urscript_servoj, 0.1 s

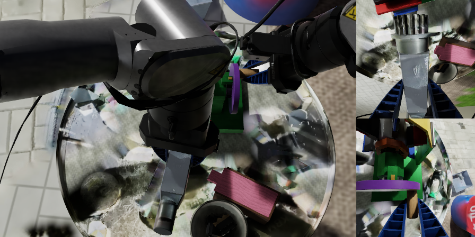R joints -72 -44 48 -58 85 -68 17, 538 -97 103, 17 53 -83, 98 1 21, 19. L joints -116 40 -103 -85 -52 -74 -138, 336 38 145, -21 0 -98, -17 -99 4, 41. Camera 126 34 797, 41 1 -91, 3 -100 0
servoj([-1.2490, -0.7725, 0.8400, -1.0177, 1.4888, -1.1931, 0.2965]) # right
rq_move(207) # right
servoj([-2.0274, 0.6918, -1.8044, -1.4784, -0.9074, -1.2976, -2.4007]) # left
rq_move(153) # left

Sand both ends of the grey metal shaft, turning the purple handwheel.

servoj([-1.2661, -0.8094, 0.8344, -1.0729, 1.4842, -1.2216, 0.3420]) # right
rq_move(221) # right
rq_move(255) # left
